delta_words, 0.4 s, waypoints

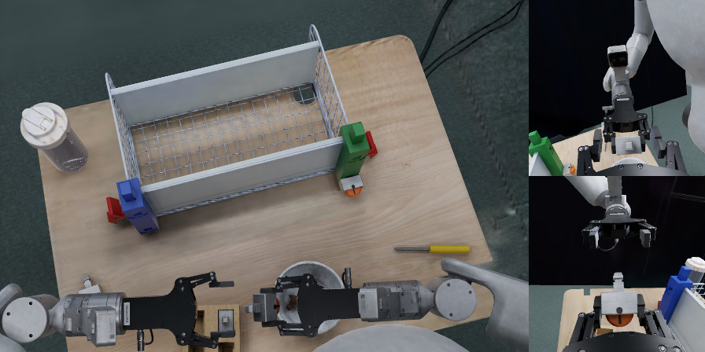R 11 960 116, -100 2 -5, -5 -19 98, 40. L -56 899 106, 100 -1 4, 5 19 -98, 59. Camera 1217, 0 95 31, 100 0 0

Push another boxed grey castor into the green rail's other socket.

R left 8 up 3 away 58 tipnear 6 cw 13 tipright 1 close 40 L right 0 open 1
